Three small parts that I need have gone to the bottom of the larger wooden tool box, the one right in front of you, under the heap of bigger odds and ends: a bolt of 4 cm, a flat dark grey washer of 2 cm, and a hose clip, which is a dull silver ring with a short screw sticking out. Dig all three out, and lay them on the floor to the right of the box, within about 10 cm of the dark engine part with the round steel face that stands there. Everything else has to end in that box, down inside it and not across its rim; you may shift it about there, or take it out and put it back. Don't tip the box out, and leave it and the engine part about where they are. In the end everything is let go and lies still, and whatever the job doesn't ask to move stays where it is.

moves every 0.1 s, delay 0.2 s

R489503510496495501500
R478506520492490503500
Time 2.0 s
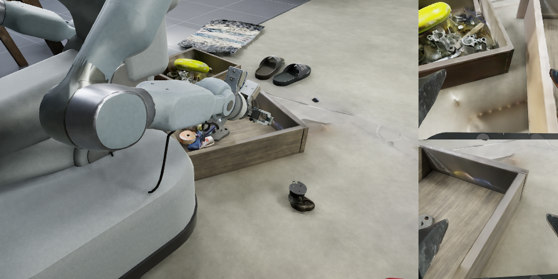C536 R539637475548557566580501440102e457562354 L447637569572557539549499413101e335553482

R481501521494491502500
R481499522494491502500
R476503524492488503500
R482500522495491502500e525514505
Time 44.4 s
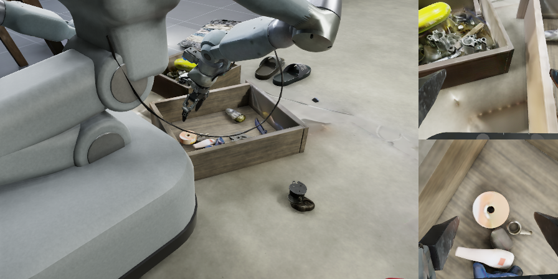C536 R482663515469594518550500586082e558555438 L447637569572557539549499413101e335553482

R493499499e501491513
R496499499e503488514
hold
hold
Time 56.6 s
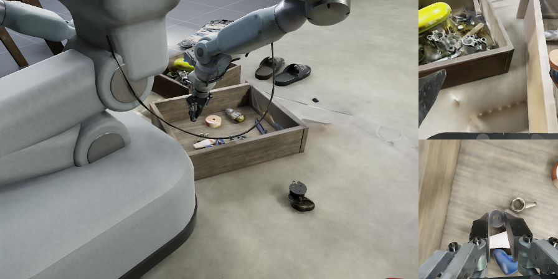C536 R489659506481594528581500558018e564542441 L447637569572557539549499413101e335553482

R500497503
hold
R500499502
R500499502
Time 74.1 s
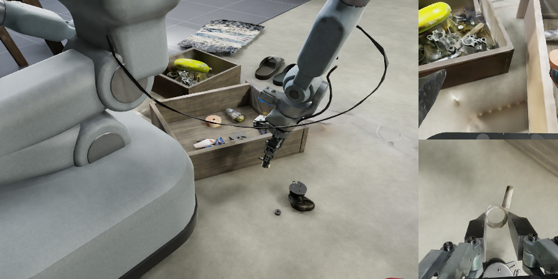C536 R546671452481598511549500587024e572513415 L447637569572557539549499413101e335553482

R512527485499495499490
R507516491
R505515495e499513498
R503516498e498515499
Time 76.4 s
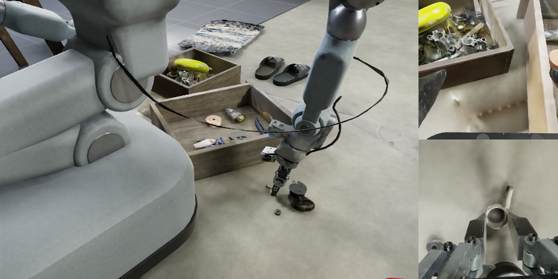C536 R552690446481598509543500590025e571528420 L447637569572557539549499413101e335553482

hold
hold
hold
hold
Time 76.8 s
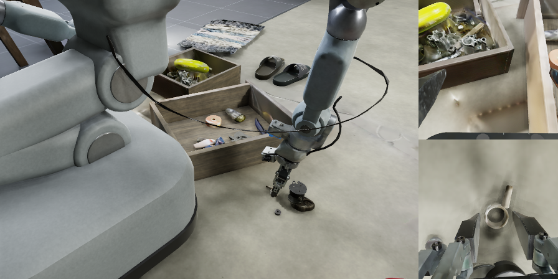C536 R552690446481598509543500590037e571526420 L447637569572557539549499413101e335553482

R498477502
R496453504
R489447514501499501500
R479451523501497501500e501466485
R476465526501496501500e500479494
R476476529501497501500
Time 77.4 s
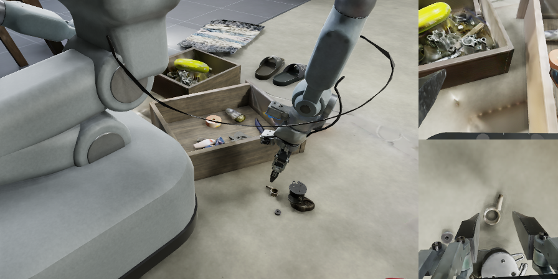C536 R547672450480598508541501591037e572514416 L447637569572557539549499413101e335553482

R477481526500497501500
R485487518
R486489517501498500500
R482487520500497500500
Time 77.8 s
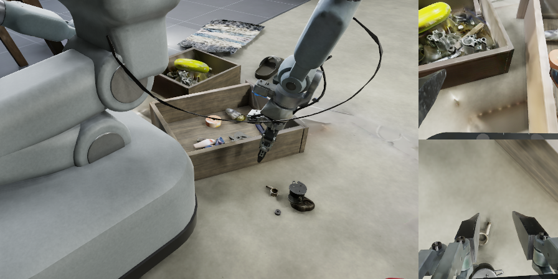C536 R539664460479597508538501593037e572509418 L447637569572557539549499413101e335553482

R477484527501496501500
R486489518e500500504
R485492517500497500500e500503505
R480493522500497500500
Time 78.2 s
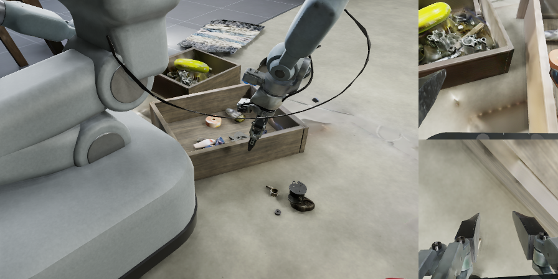C536 R532659468478597508534500594037e572508423 L447637569572557539549499413101e335553482

R474491529501497501500
R483495517
R483499517500497501500
R480502521500497501500
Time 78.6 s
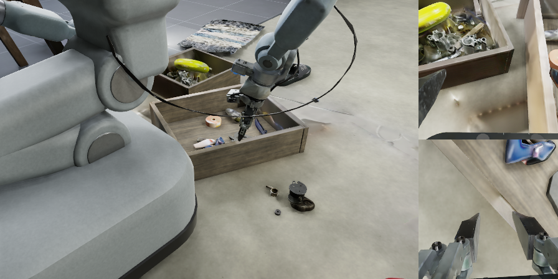C536 R524657477477597507531500595037e572510429 L447637569572557539549499413101e335553482

R476502528501497500500
R486502518
R485504518500497500507e497514514
R482508522500497500507e495518519
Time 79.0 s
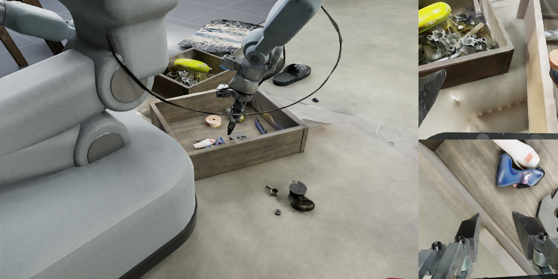C536 R515657485476597507527500596037e570514438 L447637569572557539549499413101e335553482

R475509528501497501505
R486507517
R487508517500498500507
R483510522500497500507
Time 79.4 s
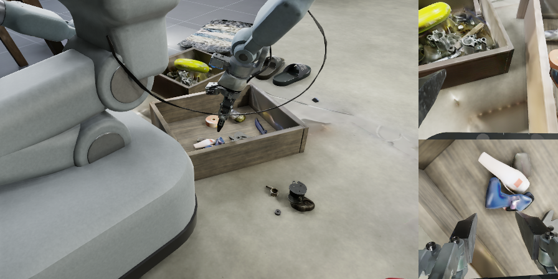C536 R508660493475597506523500597043e568519445 L447637569572557539549499413101e335553482

R478510526500497501505
R487508517
R491507514500498500507
R491507513500498500507
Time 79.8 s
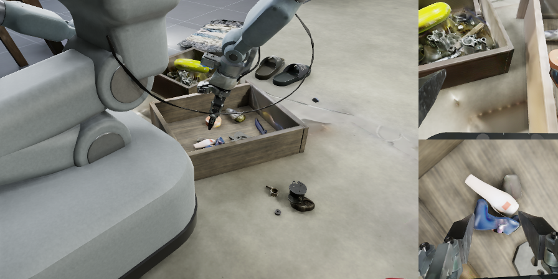C536 R500663502474596505520500598050e564524454 L447637569572557539549499413101e335553482

R490506514500498500505
R492505510
R494504508e497510501
R496503506e498510498
